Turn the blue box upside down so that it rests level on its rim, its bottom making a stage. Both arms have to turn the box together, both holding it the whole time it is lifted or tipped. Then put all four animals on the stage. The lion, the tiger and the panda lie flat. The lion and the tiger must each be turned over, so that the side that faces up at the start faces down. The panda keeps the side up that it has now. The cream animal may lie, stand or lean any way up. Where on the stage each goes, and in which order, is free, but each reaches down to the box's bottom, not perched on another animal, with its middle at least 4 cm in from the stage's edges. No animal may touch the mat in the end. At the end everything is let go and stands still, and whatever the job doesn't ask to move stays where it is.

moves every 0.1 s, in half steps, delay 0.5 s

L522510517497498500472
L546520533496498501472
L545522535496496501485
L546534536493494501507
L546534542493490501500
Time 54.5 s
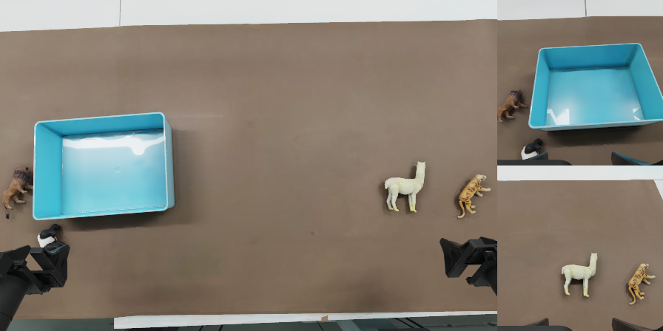C582 R601661237496564577600501504074 L397661233496565576600500505073

L558536552493490501500
L542530538493490501500
L540532536494490503500
L546528542496490501500
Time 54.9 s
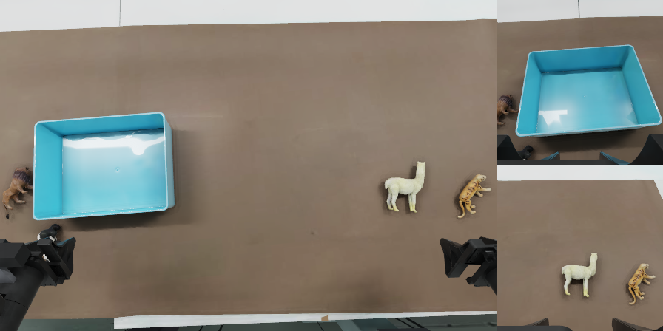C582 R601661237496564577600501504074 L403663237497565576600501503047

L561534549494492503500
L546534536494492503500
L546536536494492503500
L549534542494492503500
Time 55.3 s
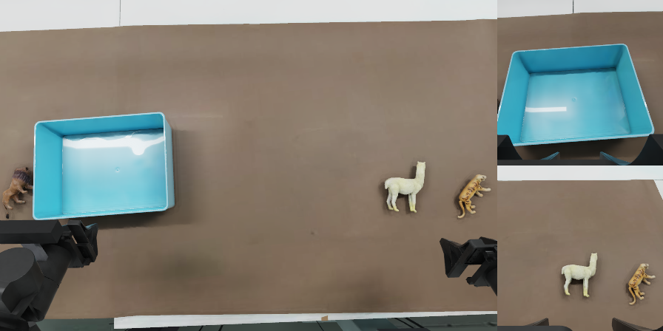C582 R601661237496564577600501504074 L411667243496568574600501504046

L563538551494492503500
L547538535494494503500
L546540531491492503500
L547538535493492504500
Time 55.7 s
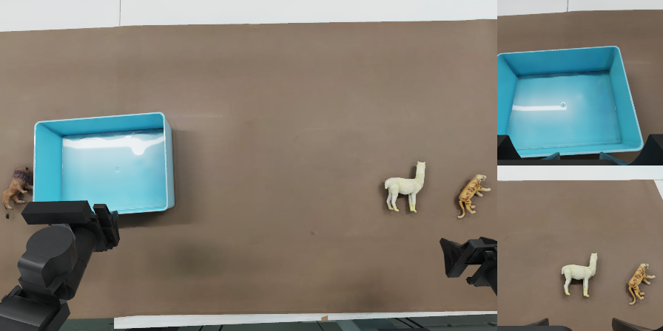C582 R601661237496564577600501504074 L420670250494569572600502506046

L554538539494494503500
L549544528491494503500
L536542520490494504500
L529536519493494504500
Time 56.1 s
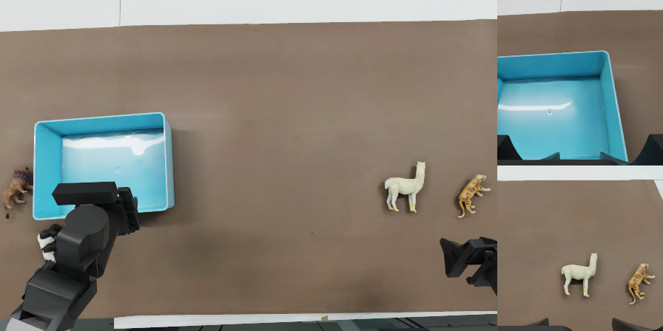C582 R601661237496564577600501504074 L429674257493570571600503507046

L527532516493494504500
L525534512493496504500
L522534509493496504500
L520534506491496506500
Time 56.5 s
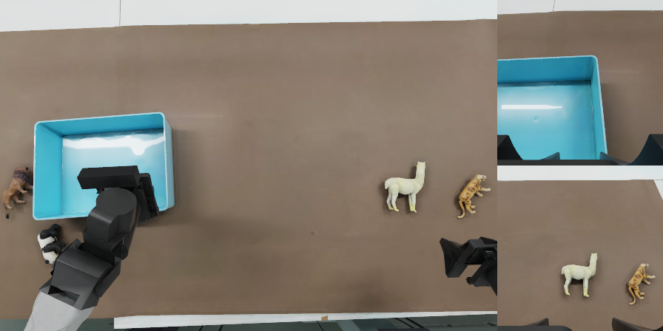C582 R601661237496564577600501504074 L437676263492571570600503508046

L517534506491498506500
L518534507493498504500
L518534505493498504500
L514534500493498504500
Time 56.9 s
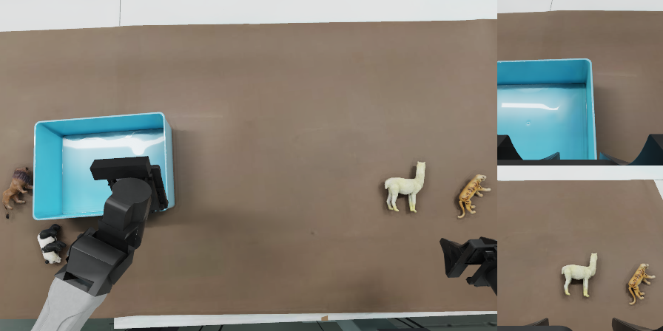C582 R601661237496564577600501504074 L441677266491571570599503510046

L510532496493498504500
L507530496493498504500
L504530496494498506500
L504530496494498506500
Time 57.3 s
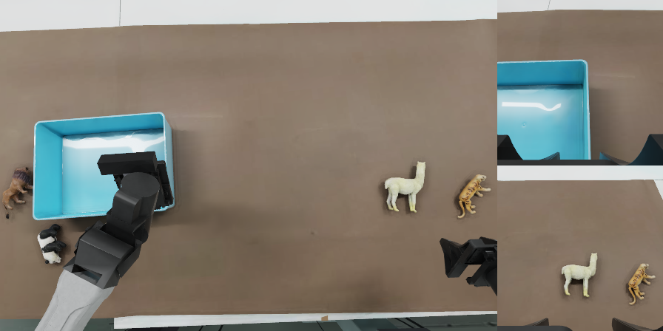C582 R601661237496564577600501504074 L443678268490571569599504510046

L504530496493498504500
L504528496493500504500
L503518497
L503504500
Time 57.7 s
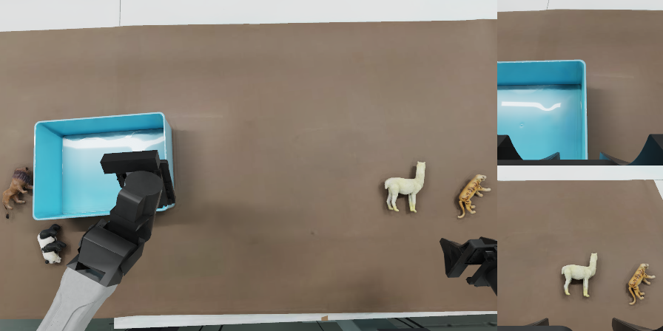C582 R601661237496564577600501504074 L443679269490572569599503511046

hold
L500496500
hold
hold
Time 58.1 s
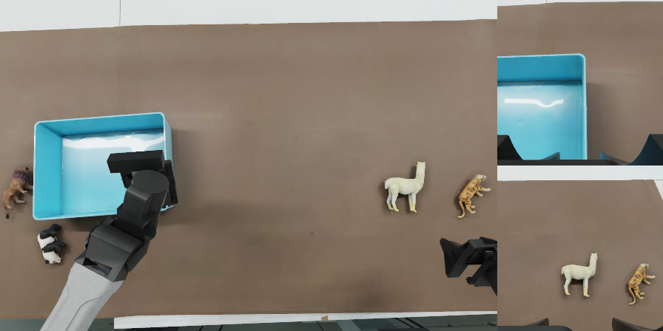C582 R601661237496564577600501504074 L444682268488573567599506511046

hold
L501528499
L504554496
L502580490
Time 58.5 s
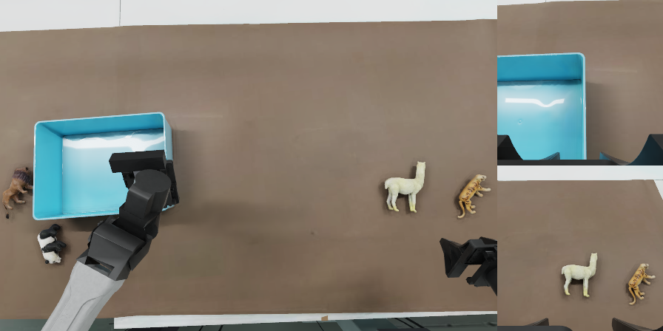C582 R601661237496564577600501504074 L444682268488573567599506511046

L497590483494502503500
L496572487
L495560489
L496542490
L496530490494500503500
L496524490
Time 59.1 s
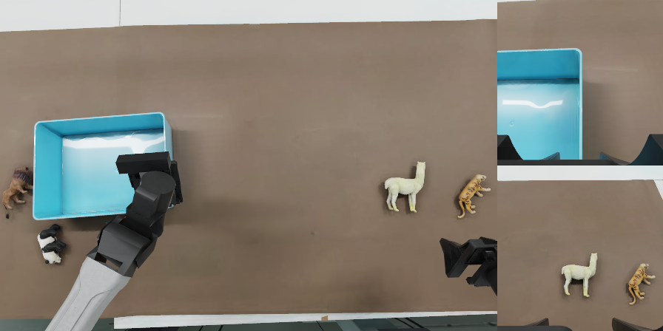C582 R601661237496564577600501504074 L445689269489572568599505511046

L497524491
L496522493
L496522493
L497522491
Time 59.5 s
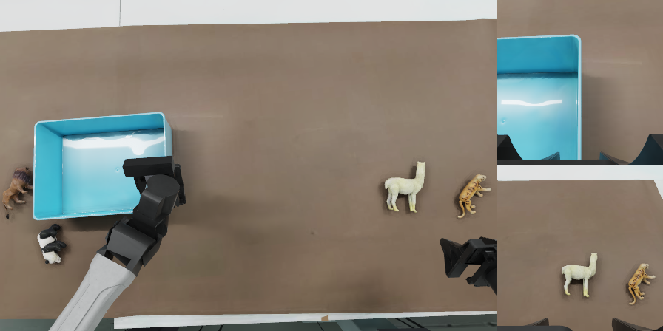C582 R601661237496564577600501504074 L445695269489572569599505511046

L496516493
L499510496499500501460
L501502499500500500460
L500500500501500499469
L501498501501500499491
hold
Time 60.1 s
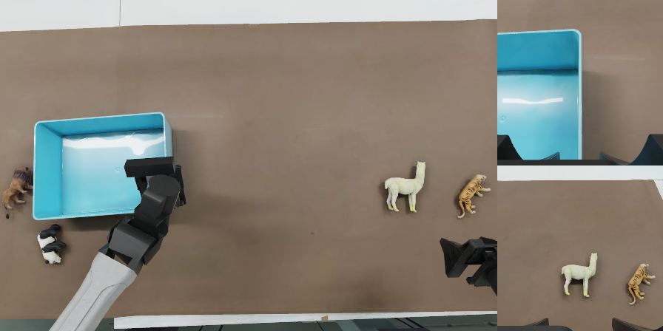C582 R601661237496564577600501504074 L445698268488573567599506511046

hold
hold
L516498485501502499497
L532498469501504499497
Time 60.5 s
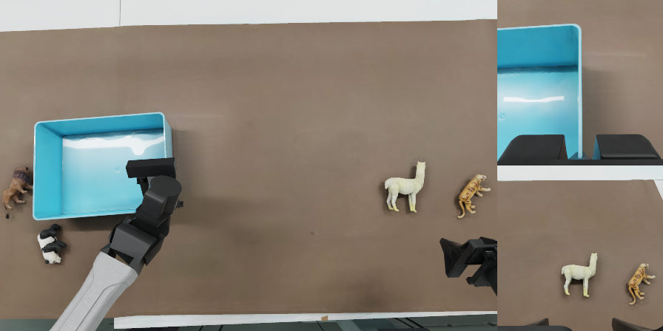C582 R601661237496564577600501504074 L445699267488574567599507510003

L553500449499508499497
L572498428497512497497
L570498435494514494497
L578496431494516491497
L578496428493516490497
L500500500500500500497
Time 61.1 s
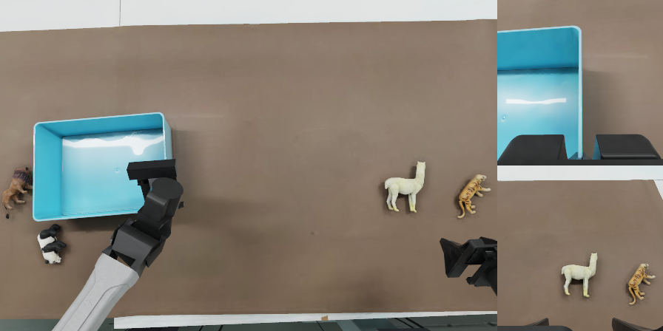C582 R601661237496564577600501504074 L445699267486572568599508512003

L500500500500500500497
L487500515
L490500513
L490500513
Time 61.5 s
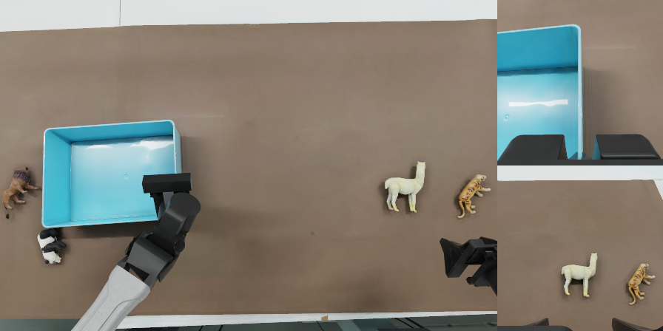C582 R601661237496564577600501504074 L450699261486570570599511510003

L490500513
L490500513
L490500513
L490500513
L490500513
L490500513
L490496513493500493497
L490492513490500487497
L496490507492500489497
L504490501494502491497
L514490489
L523490481497504497497
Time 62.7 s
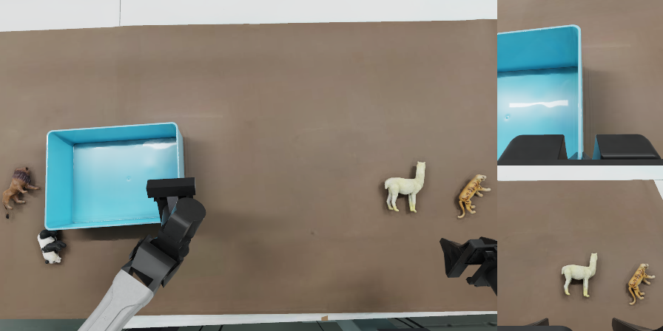C582 R601661237496564577600501504074 L452699260486570570599511509003

L535490467497506497497
L547490454497508497497
L563490436499512496497
L575490425497514494497
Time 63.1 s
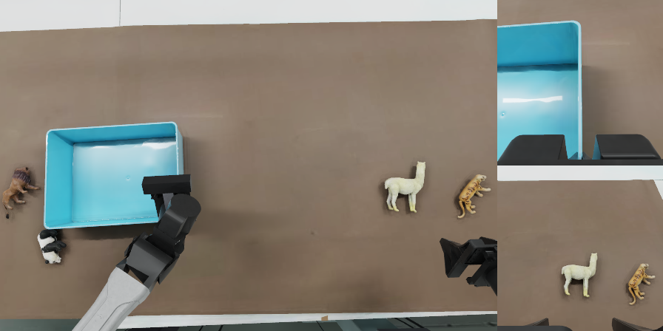C582 R601661237496564577600501504074 L452699260489573568599507509003

L579490418496516493497
L584490417494516491497
L581488414494516491497
L582488412495518489497
L578488414495516489497
L578488414493516490497
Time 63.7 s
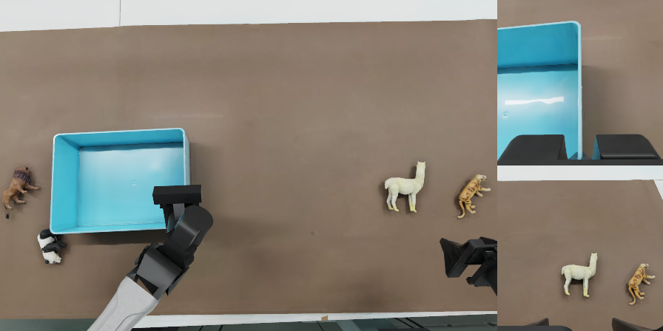C582 R601661237496564577600501504074 L457699254488572569599510507003

L578488414493516490497
L579488412493516490497
L581490414493516490497
L581488417495516489497
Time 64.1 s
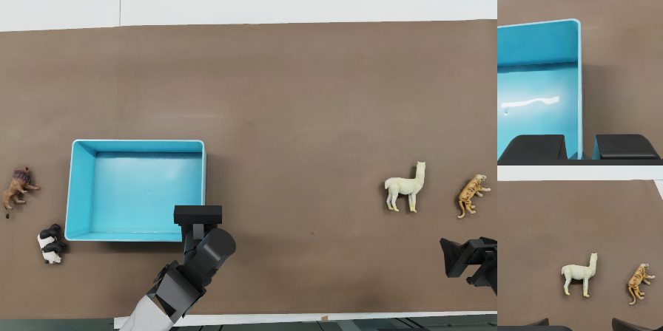C582 R601661237496564577600501504074 L467699245492571570599510501003

L579488418495516489497
L581488419495516489497
L579490421493516490497
L581490422493514490497
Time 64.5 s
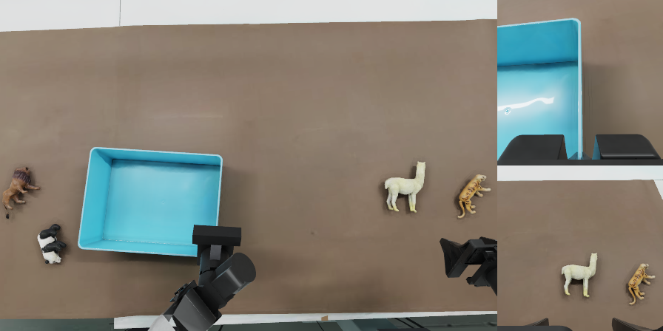C582 R601661237496564577600501504074 L476699235495572570599511495003

L583490425493514490497
L583488428495514489497
L579490429495514489497
L575490431493514490497
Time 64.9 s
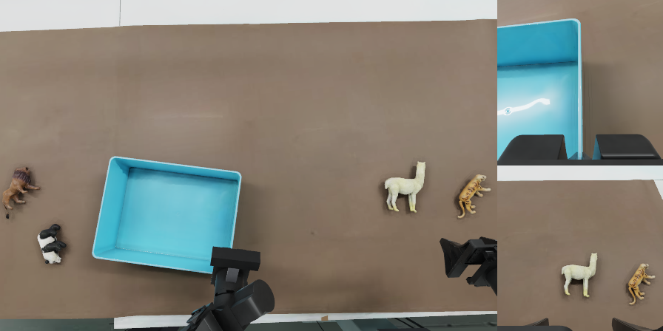C582 R601661237496564577600501504074 L484699225500572570599511489003

L566490439494512491497
L560490444494512491497
L553490449493510490497
L549490453493510493497
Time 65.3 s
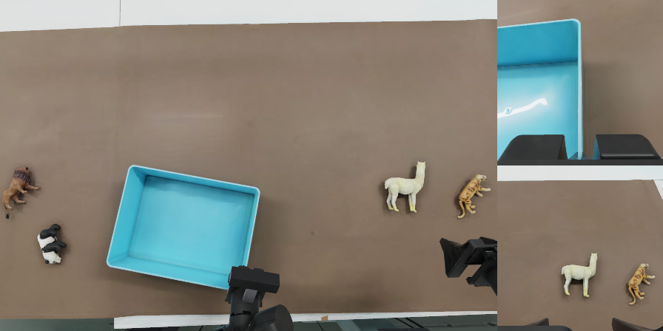C582 R601661237496564577600501504074 L493698216504572569598510484003

L542492463493508493497
L536494468494508491497
L530494471494508491497
L529494472493508493497
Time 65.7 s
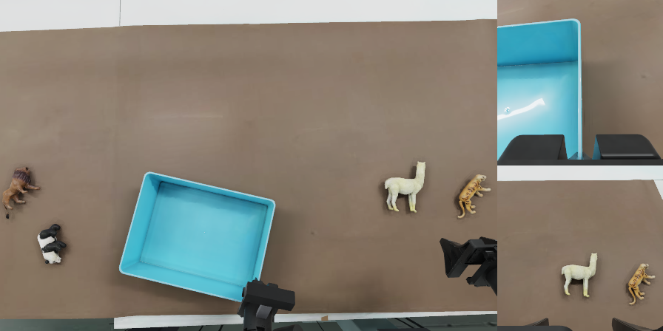C582 R601661237496564577600501504074 L500698210507572569597510480003

L529494472493508493533
L529494472493508493533
L529494472493508493527
L519488490497504494505
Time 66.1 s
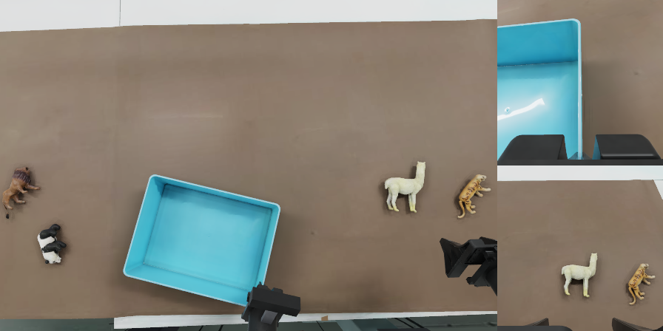C582 R601661237496564577600501504074 L502698208508572569597510479003

L508490500
L503492500
L500496500
hold
hold
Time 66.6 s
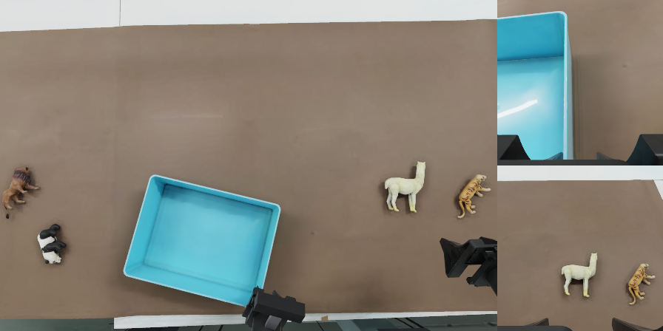C582 R601661237496564577600501504074 L505699204512574567597507475038

L499472501
L499446501
L500414506
L498398507504498496500
L500426508504498496500
L500462508504498496500
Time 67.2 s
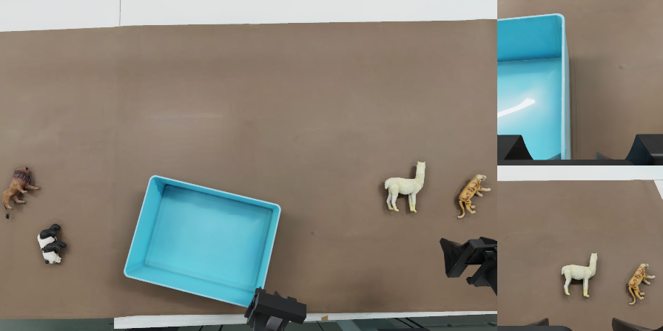C582 R601661237496564577600501504074 L506698204513574566597506475036

L494490506
L490498504
L491496506
L491496506
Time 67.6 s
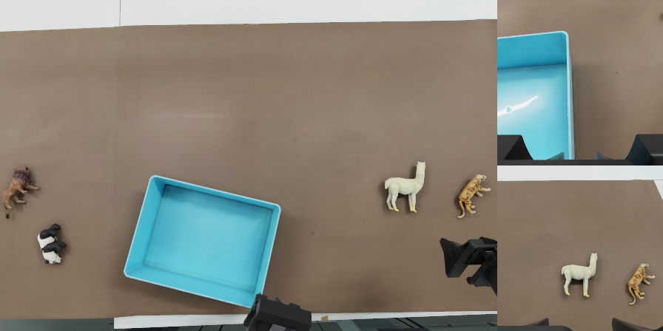C582 R601661237496564577600501504074 L506685204513575565596506474036

L491496506
L493496507
L493496507
L493496507
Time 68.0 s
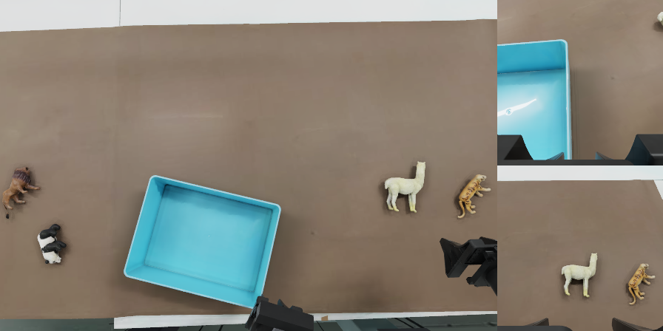C582 R601661237496564577600501504074 L507683204514575565597504474036

L494496506
L494496506
L494498503
L496498501
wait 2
R484506504504486504500 L489496500493512510536
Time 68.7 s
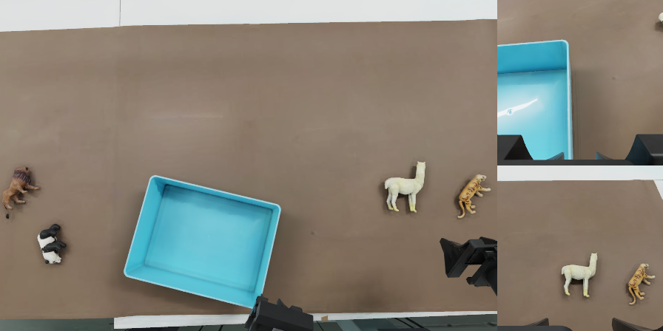C582 R601661237496564577600501504074 L507683204513574566597505475036

R470514507510472510500 L480490500486522520536
R452528505511458514500 L479484501478532524523
R442548495504450516500 L489478508477536519500
R429558496504446516500 L483494508473538521500
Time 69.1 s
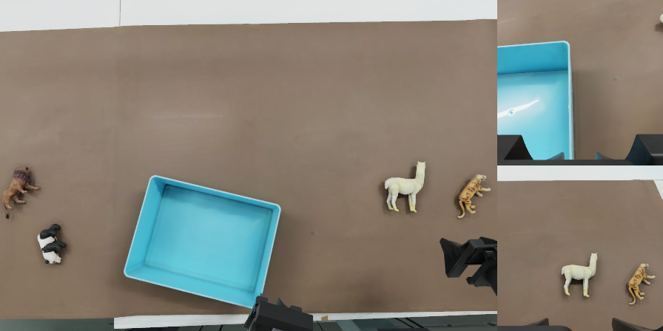C582 R601661237496564577600501504074 L506683204513574566597505475036

R422558497505446517500 L480510502470542524500
R418562496503444517500 L476516501467542523500
R415566493503444517500 L473512501467542521500
R414572494501444516500 L472510502467542515500
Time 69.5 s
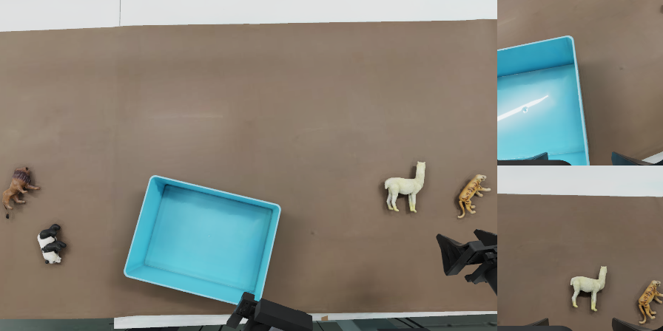C582 R597660240485556582599505515074 L501679204510579561593514466074

R412578490498444516500 L472510502467542512500
R411576489498442516500 L469510502467542509500
R414574489501442516500 L472508502467542506500
R414574486501444516500 L472506502470542501500
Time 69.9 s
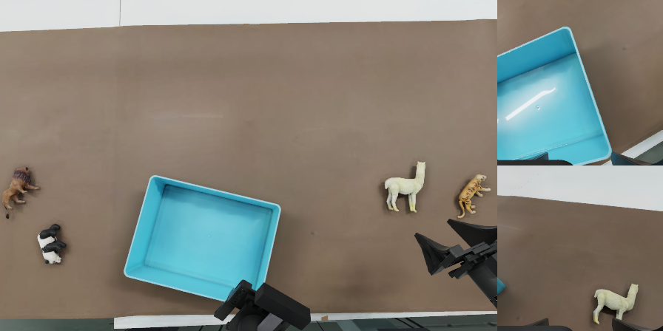C582 R587663243461546580592509539074 L494676205508587548584520449073

R415576482498444516500 L470504504472542494500
R416576479498444516500 L465504501473540492500
R418574479501444516500 L460498496472540491500
R420572477500444514500 L462490498475538485500
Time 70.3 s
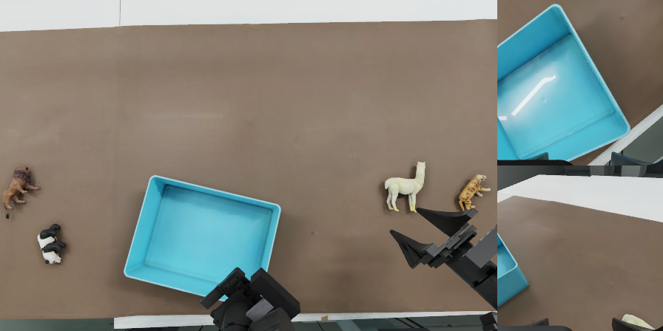C582 R575669247439535571578512562074 L486676206506594533572518433073

R421572476498444516500 L460490496476538481500
R423566480501444516500 L459492495476536481500
R422554486505444517500 L460492496476536481500
R422542489508444517500 L463494497479534478500
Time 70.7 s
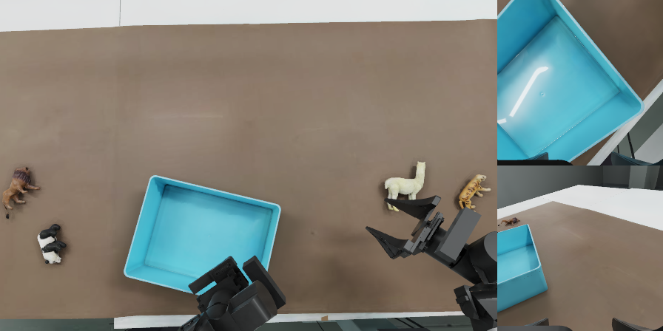C582 R562674250420524555559511580074 L478678208508598518559510420073

R425540489508444517500 L460494496482534473500
R427544487507446516500 L459492495484532471500
R430548485504446516500 L462490498482530470500
R430550482501446513500 L466492499488528467500
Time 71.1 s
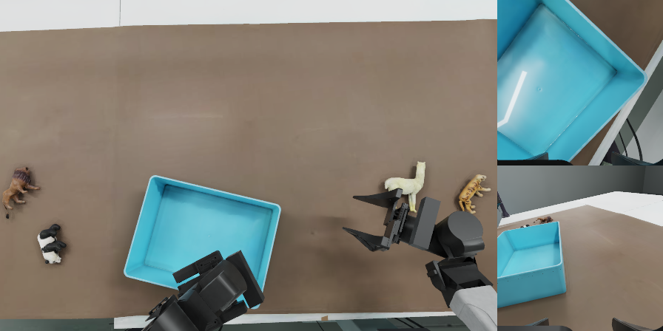C582 R550684250407515533535511593074 L470678209515599505547497412073

R432552479498446513500 L466494499491528464500
R438552476494458508500 L463492497491524464500
R444562471477468500500 L466490499492522463500
R451562469473480495500 L467492501494520462500
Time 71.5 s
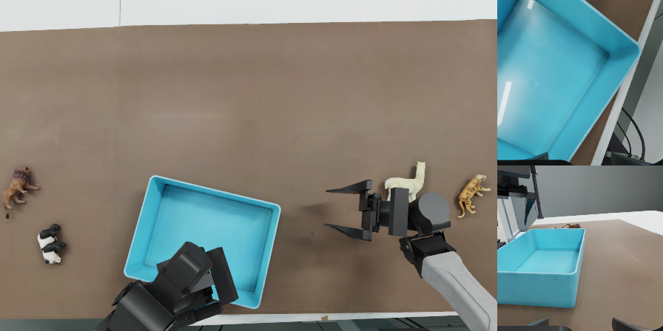C582 R538688253401504509509500600074 L461678210523597493535485408073

R452556477479488495500 L467494501495518460500
R471544481485494495500 L467492501501516458500
R486534488490496496500 L467490501508514456500
R497528497492500497500 L469488502511512454500
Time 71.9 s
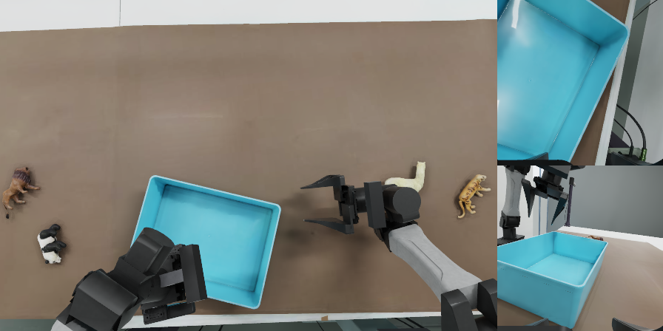C582 R526692254401495486487488598074 L453678211535593485524476406073

R500524500494500497500 L469488505512510455500
R500524500 L472492511515506455500
R499522499 L472494511515504455500
R500520500 L472496511515500455500
